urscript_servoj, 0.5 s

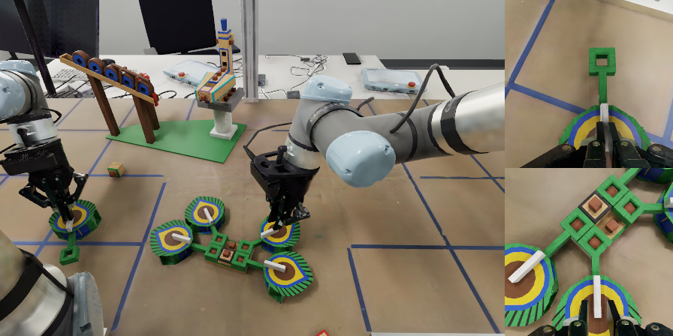R joints 106 -88 131 -131 -76 257, 324 -74 78, -11 23 -97, 88 48 2, 20. L joints -65 -91 -125 -77 93 184, 332 393 86, -38 -14 -91, -35 94 0, 7. Camera -67 -31 587, 74 2 -67, 2 -100 -1
servoj([1.8484, -1.5376, 2.2867, -2.2846, -1.3186, 4.4858]) # right
rq_move(196) # right
servoj([-1.1408, -1.5937, -2.1848, -1.3415, 1.6218, 3.2084]) # left
rq_move(236) # left

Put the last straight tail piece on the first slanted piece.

servoj([1.7117, -1.5334, 2.2552, -2.0779, -1.2157, 4.2714]) # right
rq_move(195) # right
rq_move(254) # left
